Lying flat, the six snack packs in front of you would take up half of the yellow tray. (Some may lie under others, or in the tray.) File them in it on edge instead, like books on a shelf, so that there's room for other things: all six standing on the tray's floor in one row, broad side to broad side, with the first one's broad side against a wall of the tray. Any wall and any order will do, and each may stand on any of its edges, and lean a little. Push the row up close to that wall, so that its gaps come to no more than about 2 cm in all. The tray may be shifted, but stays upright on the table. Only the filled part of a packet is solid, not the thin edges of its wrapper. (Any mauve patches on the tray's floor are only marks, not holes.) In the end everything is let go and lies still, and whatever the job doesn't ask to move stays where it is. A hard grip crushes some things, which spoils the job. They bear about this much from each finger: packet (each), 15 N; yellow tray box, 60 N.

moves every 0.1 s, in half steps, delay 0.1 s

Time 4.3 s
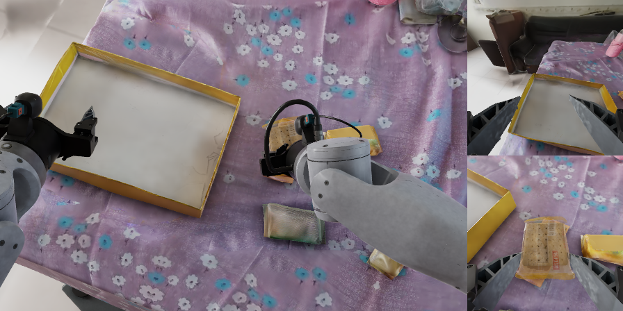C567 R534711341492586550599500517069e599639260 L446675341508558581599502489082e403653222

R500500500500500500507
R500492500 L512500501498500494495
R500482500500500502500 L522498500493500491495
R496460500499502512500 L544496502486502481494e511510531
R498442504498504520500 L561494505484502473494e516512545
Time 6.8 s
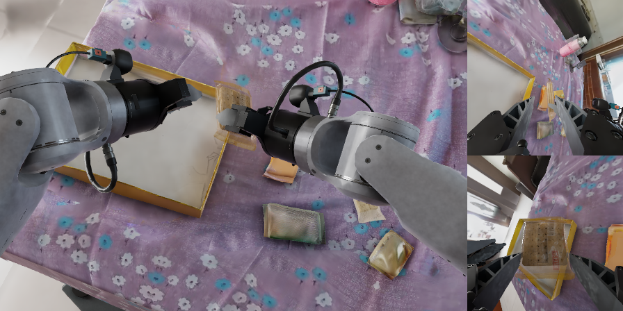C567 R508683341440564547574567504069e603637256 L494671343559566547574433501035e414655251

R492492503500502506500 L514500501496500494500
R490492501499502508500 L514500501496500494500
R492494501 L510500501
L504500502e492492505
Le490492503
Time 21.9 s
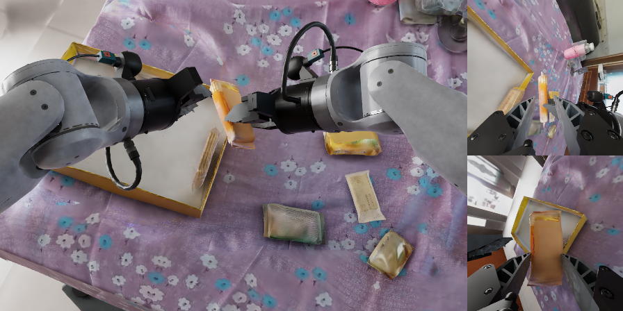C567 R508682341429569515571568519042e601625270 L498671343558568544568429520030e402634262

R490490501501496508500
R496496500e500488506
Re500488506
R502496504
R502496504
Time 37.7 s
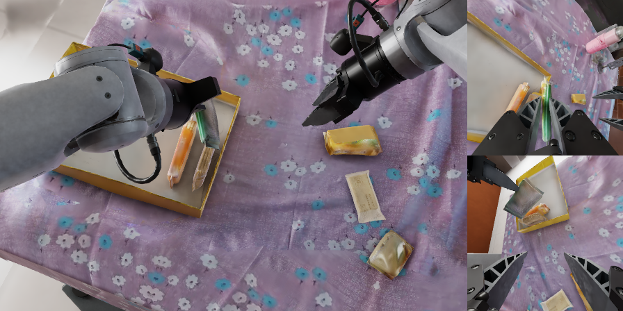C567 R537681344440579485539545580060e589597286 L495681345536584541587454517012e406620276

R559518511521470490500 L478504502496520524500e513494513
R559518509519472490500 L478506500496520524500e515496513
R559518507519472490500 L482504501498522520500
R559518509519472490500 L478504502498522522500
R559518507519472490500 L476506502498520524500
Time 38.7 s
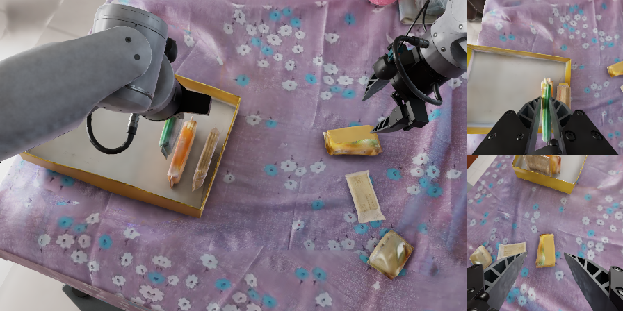C567 R563692350462592491491506599060e588598287 L484684344510596525597496478012e414613283

R509542493502492498500 L488510501499510512500
R506536498502494496500 L492514501499506508500
R506532498504496496500 L492518501499504506500
R504530498504496498500 L496520500e506492505
R506524496 L498518498e504490504
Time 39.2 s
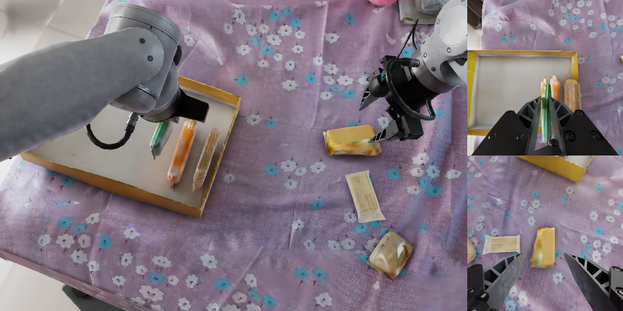C567 R564701350465593493484501599060e587602288 L482687344504597524596504471012e416612285

R508520497500496498500 L494510502500502504500
R508516497 L496508502
R506516498502498498500 L498510500
R506516498 L498514500
R506516496502498498500 L498518498
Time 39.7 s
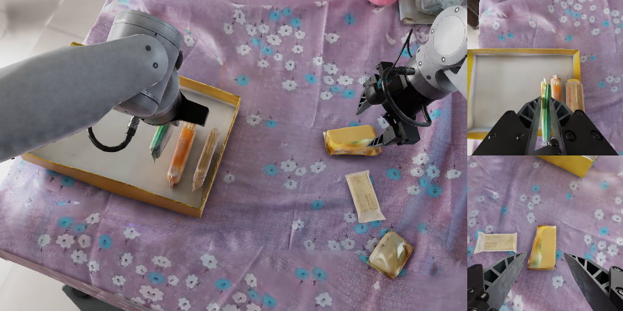C567 R564705350465594494482500598060e586605288 L482689344503597524595505470011e417611285

R508514497 L498516496e502490504
R506508498 L498510496e502486504
R506504498 L496500502
R506502500
R506502500
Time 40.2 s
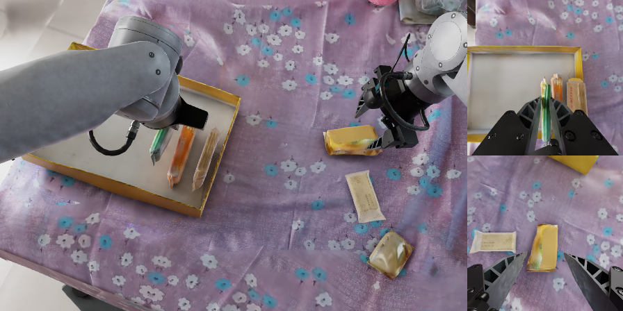C567 R564707349466594494481499598060e586605288 L482692344502597524595505470011e417610286

R506502500
R504502498
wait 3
R502504500500500500495 L500510500
R502506500500502500495 L500518500
R502514500500506500494 L500540496
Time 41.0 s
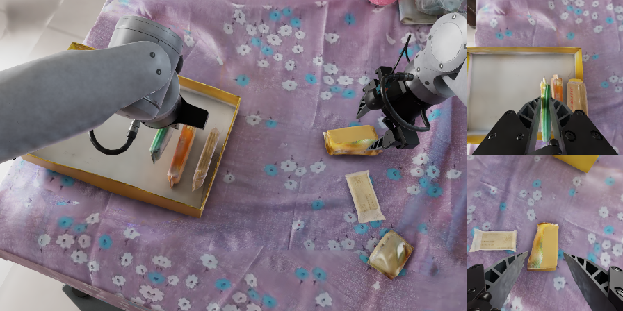C567 R565708349466594494481500598058e586606288 L482692344502597524595505470011e418611286

R502520500500510500494 L500554496
R502524498500512500494 L500558494
R504524500500512500494 L500552496
R502520498498508500500 L500536496
R500516500500506500500 L498524496
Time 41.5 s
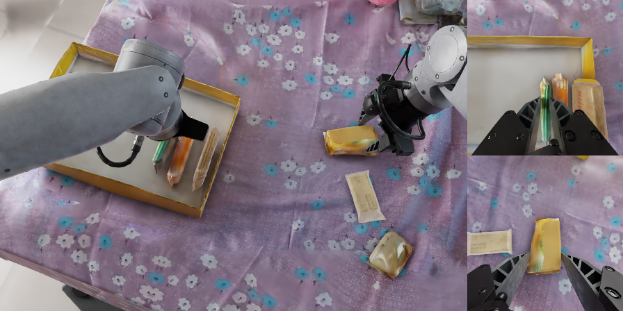C567 R566713349466594496489500599048e586608288 L482703344502597524595505470011e420616286

R494508502 L500512498
R494504502 L500508496e502492504
R496500502500500500495 L500508496500500500508e502490504
R494500502500500500495 L498506496500500502508
R494498502500500502494 L498502498500500502505
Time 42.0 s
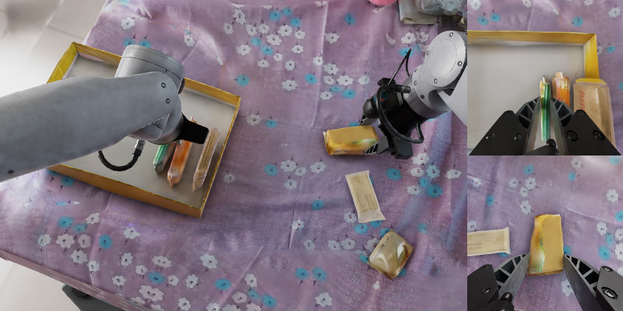C567 R566715349467594497490500600045e586610288 L482705344503597524595505470014e420616286

R496498502500500502494
R498500502500500500494
R496500502500500500494
R498500500500500500495
R500500500500500500495
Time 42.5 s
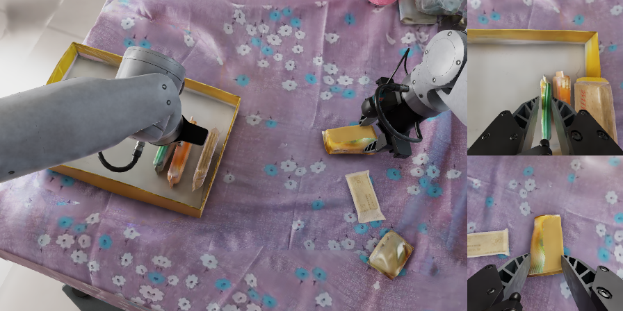C567 R566715349466594497490500600039e585610288 L481706344502597524595505470018e420616286

R500490500500502500507 L500492500
R500480500 L500482500
R498458502494510504500 L498462500
R498444502491518507500 L496446502
R480446504489526509500 L498438504502498498500
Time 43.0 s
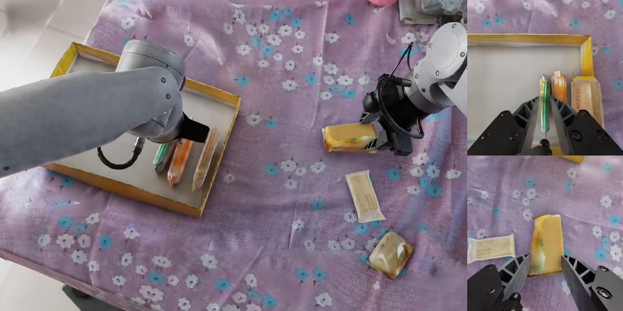C567 R565710348464593495495503600039e587607287 L482701343502597523595505470018e419613286

R466454499485530511500 L498438504
R453466494485530511500 L504448504501494490513
R449472494485532511500 L510460503501488484513
R445474492483530513500 L510472501500484478507
R445474494485530513500 L512478503502484476500
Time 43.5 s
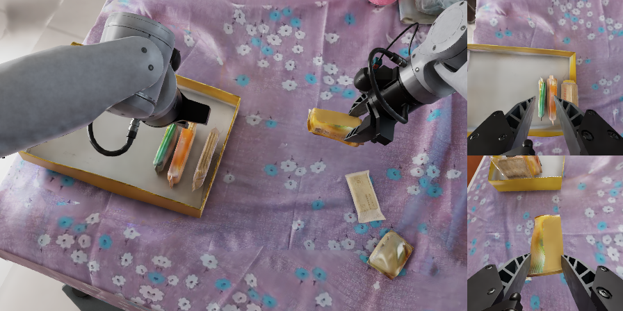C567 R554700347454588494522519596039e590603286 L484688343509597524597497476031e415608285

R445476494485530511500 L512484499500482474500
R447474492483530511500 L516486495500482474500
R447474492483532511500 L514486497500482476500
R447474492485532511500e521504484 L514486497498484476500
R445474490485530513500e523508482 L514484497500484474500
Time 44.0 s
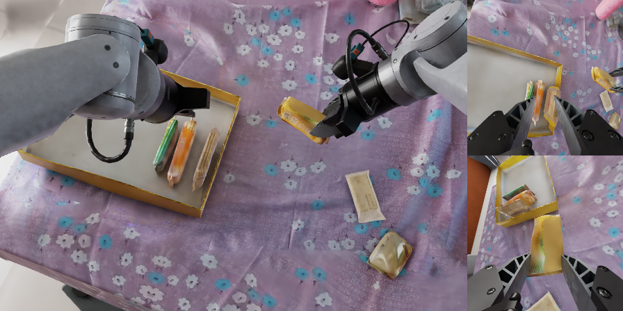C567 R539694346443582496546536581039e592602284 L489683344527592528596475491031e409610280

R445476490483530513500 L514484499500482474500
R447480488481530512500 L512486497500482474500
R447478488483530511500 L514486497500482476500
R447478488483530511500 L514488495498482476500
R447478488483530513500 L516486497500484474500
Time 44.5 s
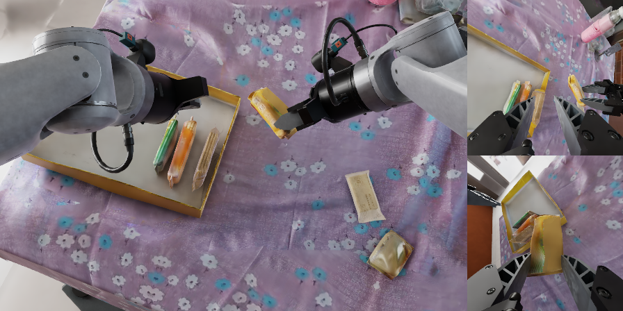C567 R525688344434575502562553558039e596603281 L493678344543584534588453505031e403613275

R449478488485530513500 L512486497500484476500
R457482488485526509500 L510488495498484480500
R469486491489516507500 L506492498499490484500
R473490494493514507500 L504496498499492488500e493518485
R478492496492514505500 L502496498499490490500
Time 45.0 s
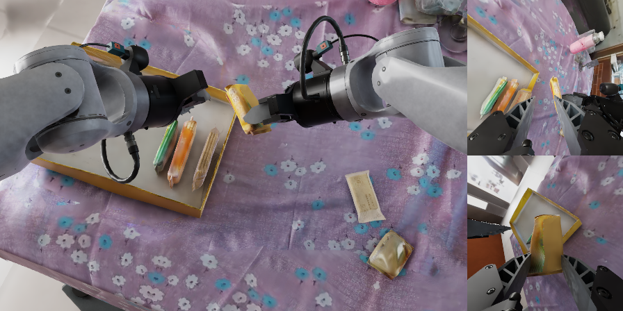C567 R514683342429570508567564537039e599604279 L497674343553575540577438514031e400615271

R479492494494512504500 L506498496499492490500
R484492497496510504500 L504498498499496492500
R486494495496508502500 L502500498500496494500
R490496499496506502500 L500500500500496496500
R490494499496504502500 L500500498500496496500
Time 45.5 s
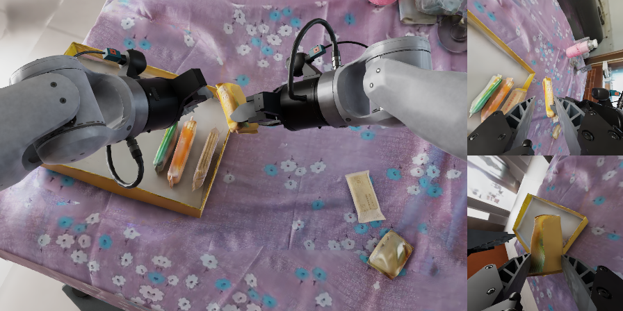C567 R509682342428568512568568526039e599605278 L498672343556571543571432518031e399618269

R490494501498506502500 L500498500500496494500
R486494499498506502500 L500500498498496494500
R490496497 L500500500
R496498498 L500502500
hold
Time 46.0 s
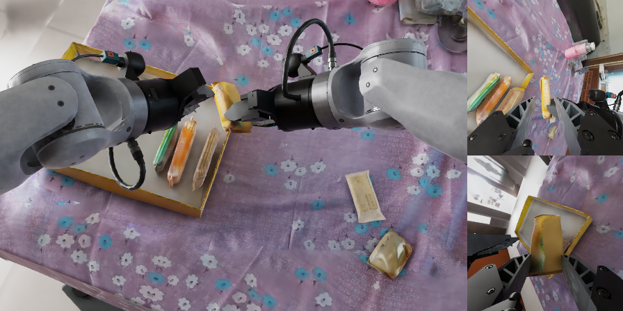C567 R507681341427567513568570521039e599605278 L499672343557569544568430520031e399618268

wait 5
L506508505500500500495
L515516511502500500495
L525528514500500500494
L531540515
L525530512
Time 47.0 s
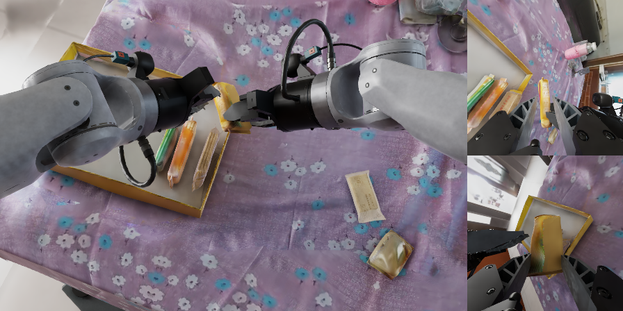C567 R507681341427567513568570521039e599605278 L502675346558568545568429520025e401620271

L514518505
L504508502500500500495
L500506500500500500495
L500504498500500500494
L500502498500500500494
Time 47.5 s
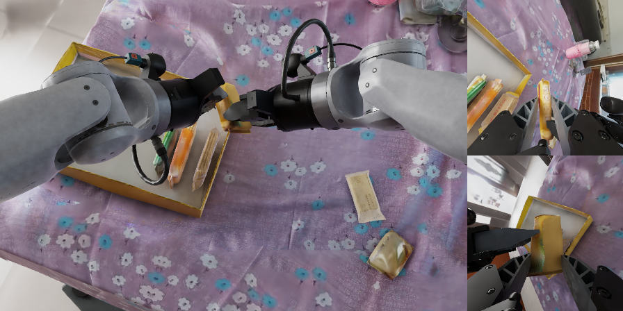C567 R507681341427567513568570521039e599605278 L505678347558568545568429521019e404622273

L500502498500502500494
L500502498500502500494
L502500498500500500495
hold
hold
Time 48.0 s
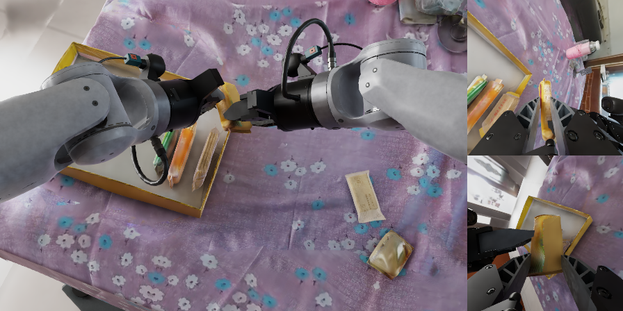C567 R507681341427567513568570521039e599605278 L505679347557568545568429521014e404622273

hold
R500500500498502502515 L502500498500502500507
R500500500500502502515
R512492499500500500509
R522486496
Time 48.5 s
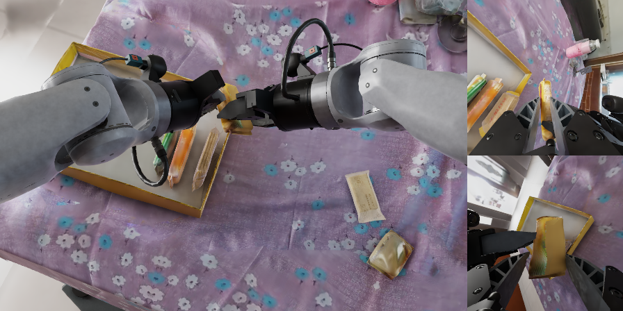C567 R506680341426566513567571521053e600604277 L505679347558568544568429520014e404622273

R542478495502502496500 L494500502500502504500
R559478489505504492500 L488502503501504508500
R571492484507506485500 L478504504499508514500
R574508478508506481500 L472506502499512518500
R564512477509504483500 L474502504501510518500
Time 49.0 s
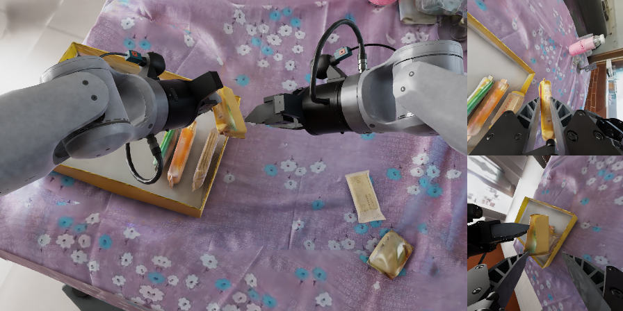C567 R517677338431570516572566522053e606601271 L503680346556572542572433518014e404621273

R564514479509506483500 L472504504499510518500
R568516478510506481500 L472506502500512520500
R568518476510506481500 L470504504500512520500
R568518474508506481500 L470504504500514520500
R568518474508506481500 L468504507502514522500
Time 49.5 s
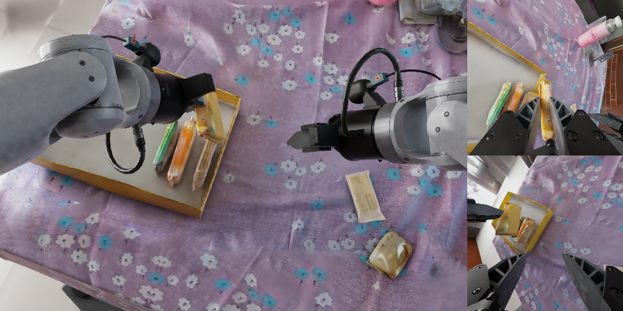C567 R535681332446580526584548525053e614600257 L496681346546582535585448508014e405616276

R568518474510508481500 L470504504502512522500e507496507
R568518474510508481500 L472504502500512520500e507496507
R568518472508506481500 L472504502499512518500
R566518474508506481500 L470504504500512520500
R566522472508506481500 L468506505500514524500
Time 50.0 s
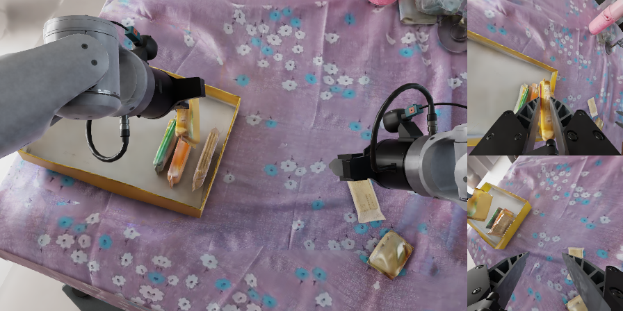C567 R552686325463586535592529525053e619601244 L489683346534589529594465496014e407614278

R566526472510508481500 L466504505500516524500
R554524475507508485500 L472504504500512520500
R536536479505506488500 L466504505500514522500
R529550486507504485500 L460506501500518528500
R515560485503502486500 L458508503500518530500
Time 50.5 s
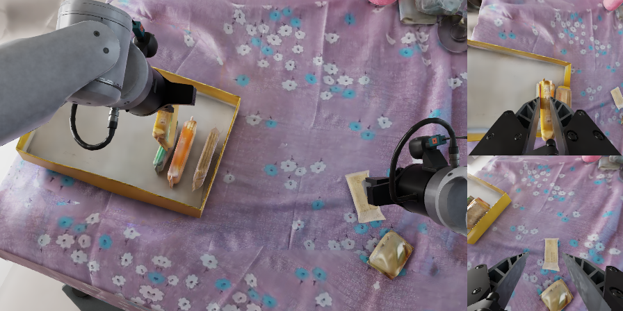C567 R564691322477587544596514523053e620602235 L482684346521595525597483484014e409611280

R501558490501502490500 L466510503500516526500
R498544494501502494500 L476506504501510518500
R499538492501500494500 L484512503501506510500
R502532496501500494500 L488518503500504506500
R501530494 L490520501499504506500
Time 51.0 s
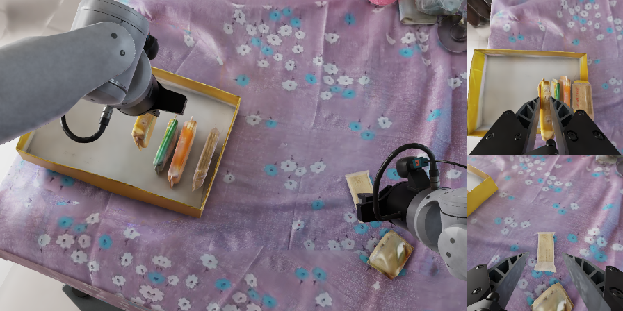C567 R566703320486586548598504521053e619603241 L475687346505597525596502472014e412608283

R500524496500502496500 L492520497499502506500e506488505
R502522496 L494516499e506484505
R500514496 L492506503500502502500
R502512496500500498500 L494506504
R502514498 L494510502
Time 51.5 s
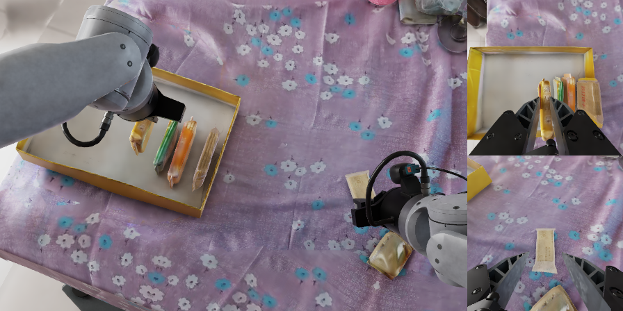C567 R566707320488587549598502521053e618604244 L474690346503597524595504470014e413607284

R502516496500500496500 L496514500
R502514498 L498516498e506492505
R500510498e500510500 L498510500e506490505
R502506498e501510494 L494502504
R503506494 L496498504
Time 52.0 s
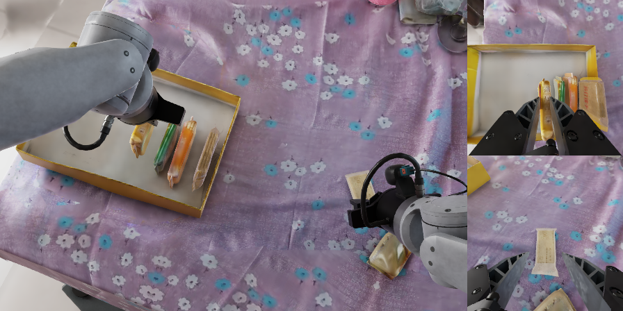C567 R565709321489586549598500521053e618605246 L473693346503597524595504470014e413607284

R505506494
R506502498
R504502500
hold
hold
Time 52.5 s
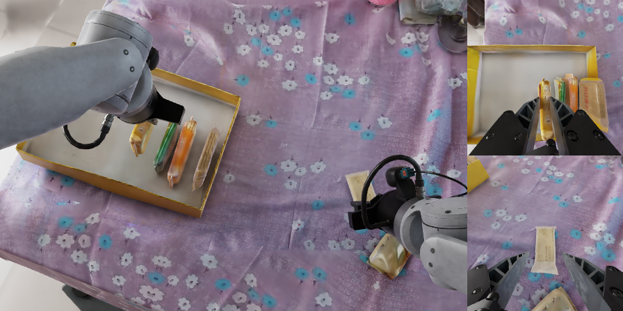C567 R566709320489587549598500521053e618606245 L473693346503597524595505470014e413607284

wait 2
R500502500500500500495 L500510500
R500504500500500500495 L500518500
R498508502502500500494 L502540496
R498512504 L502556496
R498518502 L501560494
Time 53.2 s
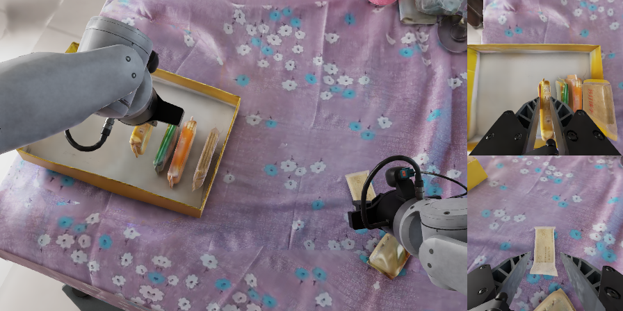C567 R566710321490586550598500521047e618606246 L473697347503597525595505470014e414608284

R496518502 L501554494
R496516500 L503536494e513508507
R498516498 L503524494e511500507
R498512498 L502508500
R498508498 L500506500
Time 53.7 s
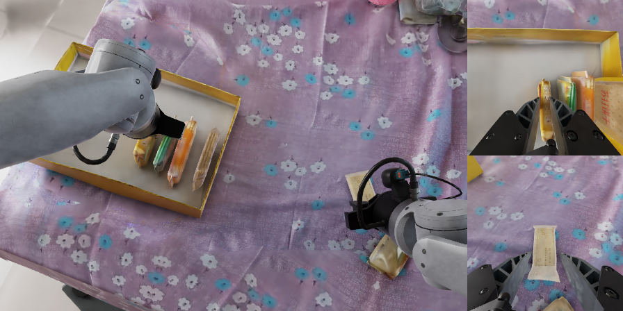C567 R566714321490586550598500521046e617607249 L473706346503597524595505470014e416612285

R498504498498500500495 L500506498498500502514
R500502498498500500495 L500506498498500502508
R500502498500500500494 L502504498
R500500500500500500494
R500502498500500500494
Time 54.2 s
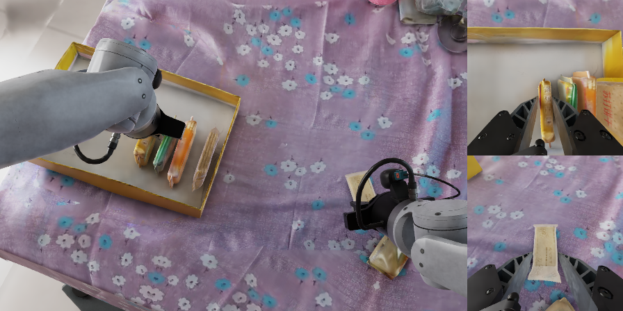C567 R566714321490586549598500520039e617608250 L473707347502597524595505470022e417612285

R500502498500500500494
R500500498500500500494
R500500498500500500494
R500500498500500500494
R500500498500500500495
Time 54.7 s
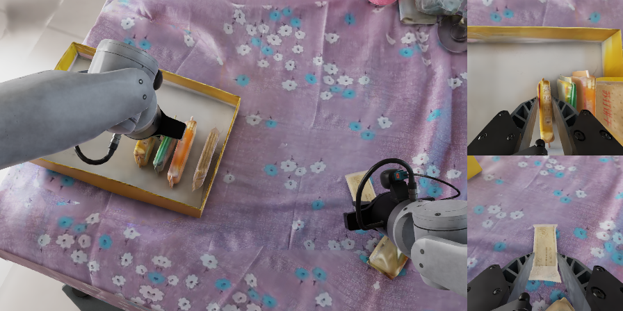C567 R566714321490586549598500521033e617608250 L473707346502597523595505470022e417612285

R500500500500500500495
R502494500500500502507 L500488500
R502486500 L500478500
R500466502499502508500 L500450502
R495448506499504514500 L499430506
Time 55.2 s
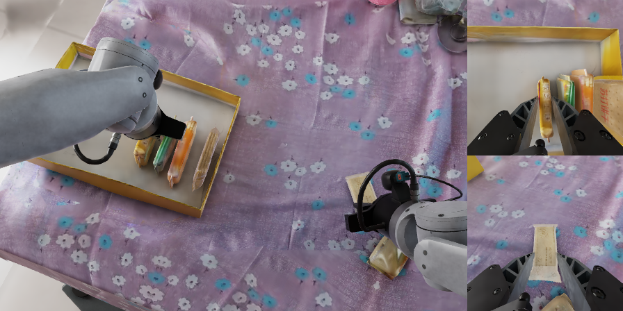C567 R565713320488587548598502521033e617607248 L473705345502597522595505470022e417610285

R483440517500506520500 L507422507504498496500
R468442521500508526500 L510426505503498492500
R454448526500506526500 L526440502501494482500
R444456527500506524500 L536452501500490476500
R460470521501502516500 L526472500501494482500
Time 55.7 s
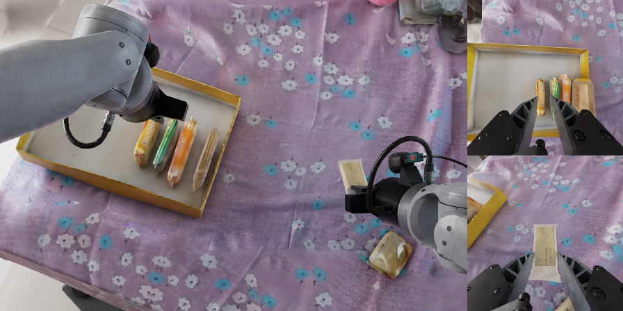C567 R558702323474584547596522515033e619605243 L477689345509597522596497474022e413604284

R454472522501502516500 L530476498500492478500
R444468525500504522500 L544474496498488470500
R456472524501502516500 L532480495498492478500e489498493
R458472522499502516500 L532480495498492478500
R444466525500504522500 L542476495498488472500
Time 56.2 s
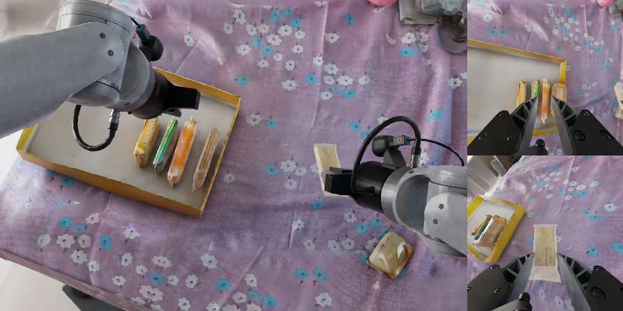C567 R547696326463580547593536512033e618605247 L485685344525594522596479481022e410604282

R456470524501504516500 L532480497498492478500
R456472522499502514500 L532482493498492478500
R444466525500504520500 L544474492498488470500
R456470522501502516500 L532482493498492478500
R457474518501502516500 L530482494498492478500
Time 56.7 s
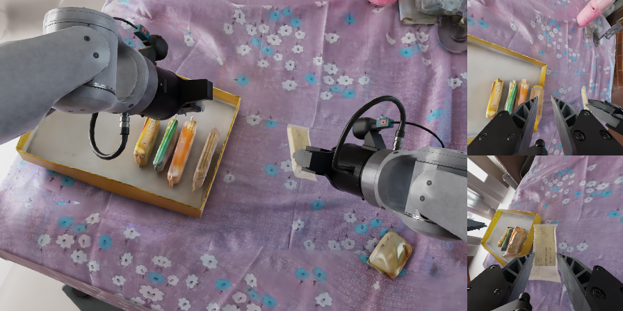C567 R534689331451573547585552507033e616605253 L495679343545586523589456491022e407607279

R451472520499504518500 L538478495498490474500
R453476518499502516500 L532482493498492478500
R463480515501502514500 L528484494499494482500
R469482515499502512500 L524484496499494482500
R473484512499502510500 L522484498499494484500e495522490
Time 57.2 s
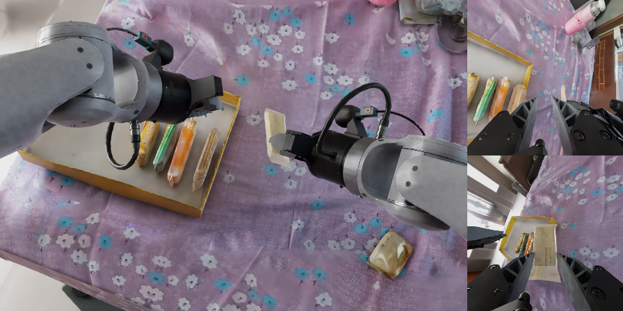C567 R524684334443567548578563504033e614606257 L502676341557578525581441497022e405610277

R477484512501502508500e497512506 L516488499499496488500e495520492
R481488508500500506500e496512504 L514490497499498490500
R486492505500500506500 L510490499501498492500
R486492505 L510490499501496494500
R487490507500502504500 L510492499500496494500
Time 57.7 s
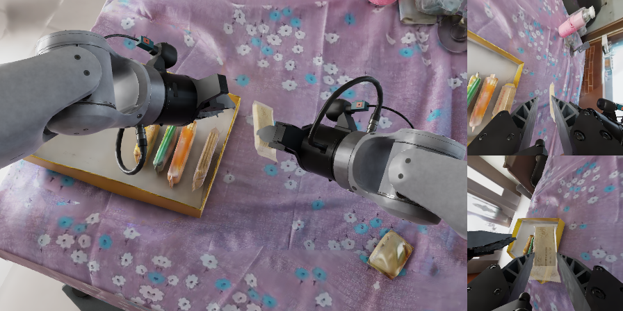C567 R519681336439563548573568503033e613608259 L507674341564571527574433501022e404613276

R487490507500502506500 L510490497499498492500
R487490507 L510490499499498492500
R493494507 L506494501
R496494504 L502494502
R498496504 L502494502
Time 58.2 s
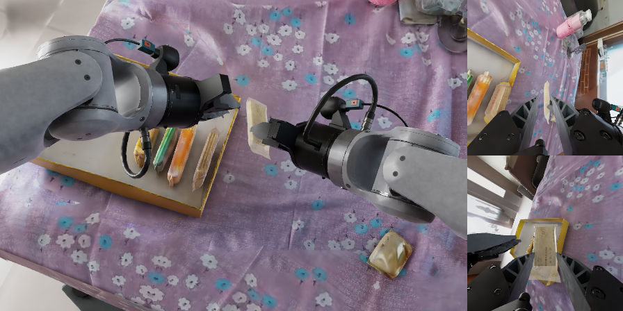C567 R517680336438562548571570502033e612608260 L509673340567569528571430503022e404614275

R498496504 L502494502
R498496504 L500494502
R498496504 L500494502
R498496504
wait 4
L510508503502500500495
L521518506502500500495
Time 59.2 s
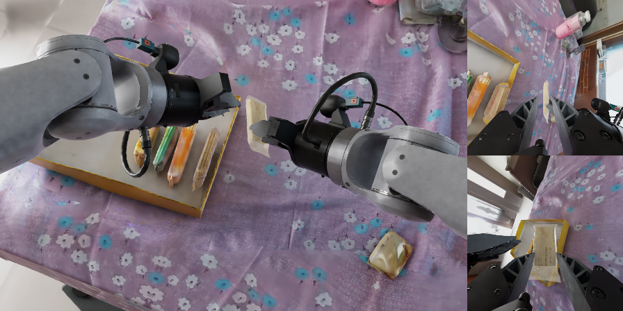C567 R517680337438561548571570502033e612608260 L509672341567568528571429502021e404614276

L531530507498500500495
L535540509
L527532506
L516522501
R494496495 L508516495500502502495
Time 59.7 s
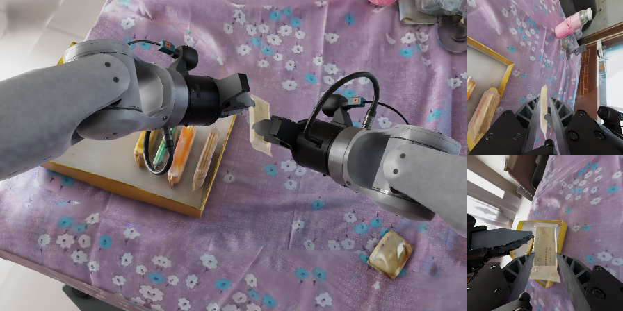C567 R517680337438562549572570502033e612608260 L515677343568568529570429502015e409617279

L504510496500502500495
L502504500500500500495
hold
hold
hold
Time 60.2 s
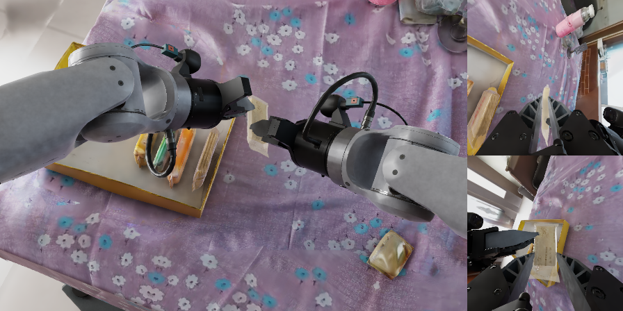C567 R517680337438561549571570502033e612608260 L516678343567568528571429502008e410618279

hold
R500500500498500500520
R500500498498500500520
R511490493500500500512
R523480488
R544480476498506496500 L494500500500500502500
